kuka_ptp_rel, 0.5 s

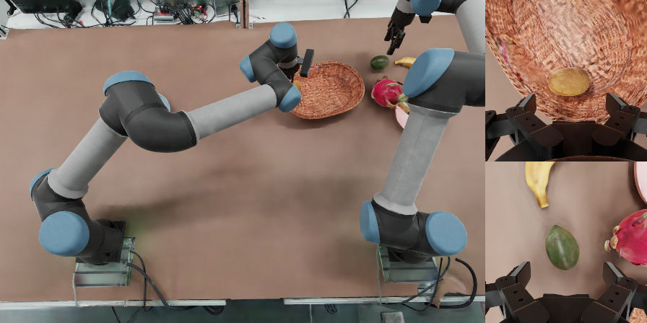R joints -192 -43 57 -92 -91 86, 749 -554 120, -21 3 -98, -97 15 21, 85. L joints -237 -32 47 -121 -90 51, 599 -163 109, 14 -23 -96, -93 29 -21, 85. Camera -101 4 1053, 36 3 -93, 0 -100 -3

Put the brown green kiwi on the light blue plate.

R: GRIP(85.0)
L: PTP_REL {A1 0.04, A2 0.01, A3 -0.09, A4 0.08, A5 0.00, A6 0.01}
L: GRIP(84.5)
